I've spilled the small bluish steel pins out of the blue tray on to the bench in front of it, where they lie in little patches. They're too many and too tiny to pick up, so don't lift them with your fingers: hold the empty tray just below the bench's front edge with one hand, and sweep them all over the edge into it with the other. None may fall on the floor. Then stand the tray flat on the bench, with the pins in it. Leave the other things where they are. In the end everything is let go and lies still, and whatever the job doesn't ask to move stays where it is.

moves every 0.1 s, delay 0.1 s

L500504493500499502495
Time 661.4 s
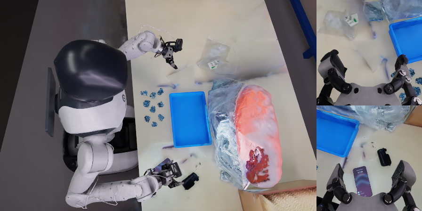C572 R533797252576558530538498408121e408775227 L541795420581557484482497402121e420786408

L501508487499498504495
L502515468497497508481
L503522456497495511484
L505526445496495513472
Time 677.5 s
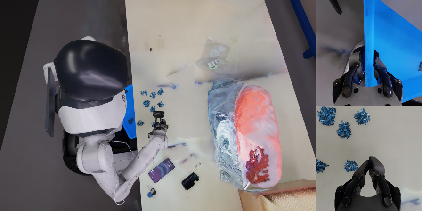C572 R511839331510576565600493493000e452785232 L446870397555583502547471417007e366754375

R500498501
hold
hold
hold
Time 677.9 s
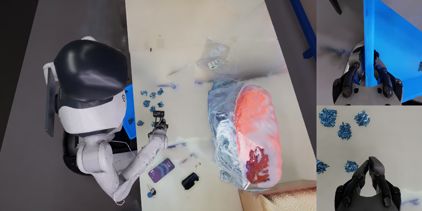C572 R511838331510575565600493493000e451785232 L446870397555583502547471417007e366754375

hold
R496510500
R492520501
R489522500
R490516500
R489508500
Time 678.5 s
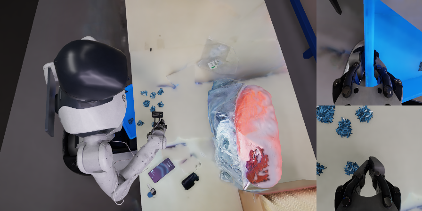C572 R509843331510575565599492493000e450786232 L446870397555583502547471417007e366754375

R484504501
R472502502500497500500
R462502502500496500500
R454502502500491502500
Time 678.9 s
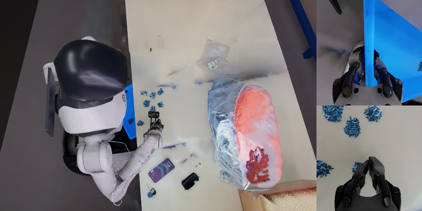C572 R502844332510575566600492494000e447785231 L446870397555583502547471417007e366754375

R452502502499486503500
R457502499499486503500
R459502497499488502500
R460502495499493502500
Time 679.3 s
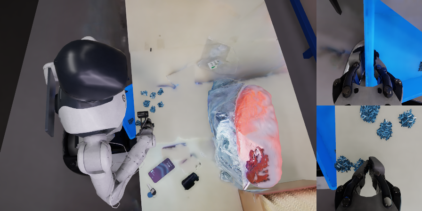C572 R484844333496575566599495511000e443783227 L446870397555583502547471417007e366754375

R460501494500497503500
R462501494500499504500
R463502493499499503500
R481491496
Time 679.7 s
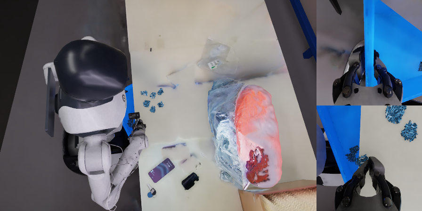C572 R470844331491575566599498515000e439781223 L446870397555583502547471417007e366754375

R498481499
R525482514500496499500
R542488528501491498500
R555493544502488496500
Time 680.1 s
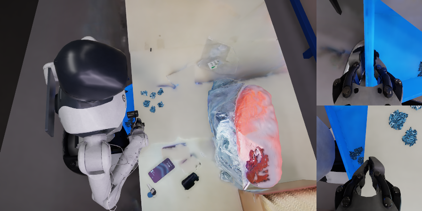C572 R472839334486575565598500521000e442781226 L446870397555583502547471417007e366754375

R558498551501485495500e570513554
R558499555501484495500e577500558
R560500554501483495500
R558500554501484496500
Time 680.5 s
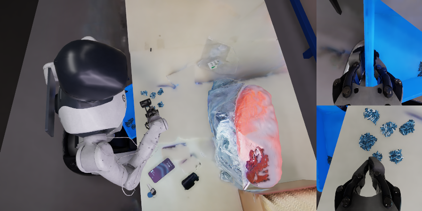C572 R493838354475574563591495542000e468785248 L446870397555583502547471417007e366754375

R558500554500485496500
R549502538498487494500
R541503524497490494500
R521504509498495497500
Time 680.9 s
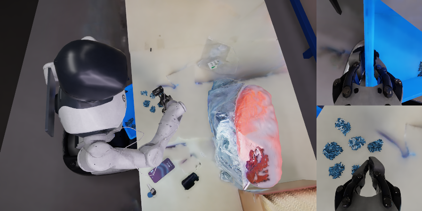C572 R512837375466573559580490559000e494770271 L446870397555583502547471417007e366754375

R511503500498499497500
R502503497
R501502498
R501502498
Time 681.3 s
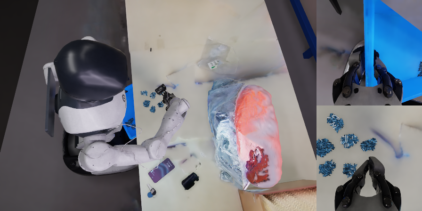C572 R515838376466574558579489561000e497764276 L446870397555583502547471417007e366754375

R501502498
R501502498
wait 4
R499509494500505500500
R499518489500510500500
R494519489500507502500
R492513495e502498495
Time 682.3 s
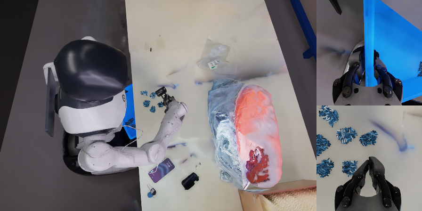C572 R516843373471575559583489554000e496767272 L446870397555583502547471417007e366754375

R490505496e506493493
R489502490498500500500
R478500485498500501500
R467500481499499503500
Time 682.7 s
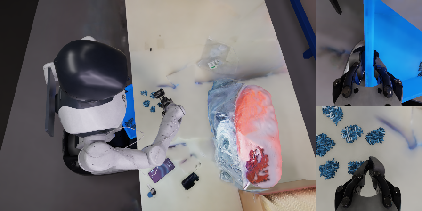C572 R512845370472575559584490553000e497766267 L446870397555583502547471417007e366754375

R460500478e497500466
R459500477e497499465
R458500475
R458500475
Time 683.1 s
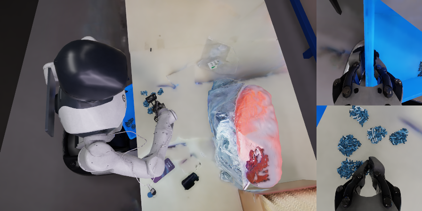C572 R498845361470575559585492553000e495767255 L446870397555583502547471417007e366754375

R457501475
R457501476
R459500477499500502500
R460500477498499503500
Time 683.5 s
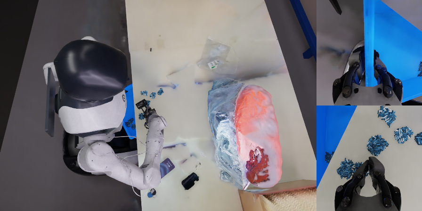C572 R483845352470575559585492553000e490768242 L446870397555583502547471417007e366754375

R462501478498499503500
R464501479e482504479
R465501479e481504479
R465501480
